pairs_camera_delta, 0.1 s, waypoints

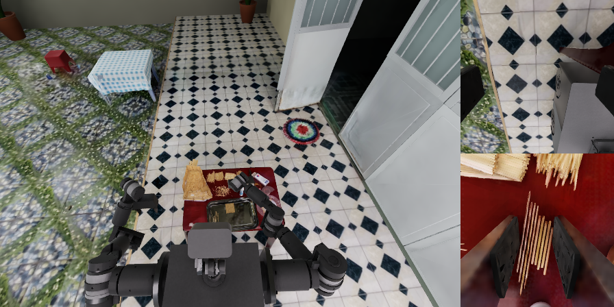R 59 218 1379, -6 31 95, 99 -13 10, 24. L -471 330 1150, 1 64 77, 100 -5 3, 86. Camera 1234, 0 -62 -79

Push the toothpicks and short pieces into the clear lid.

R: position x=+0 y=-2 z=-3 rotation rx=-0.1 ry=+0.0 rz=+0.0 grip=-3 | L: position x=+0 y=+0 z=+0 rotation rx=-0.1 ry=+0.0 rz=+0.0
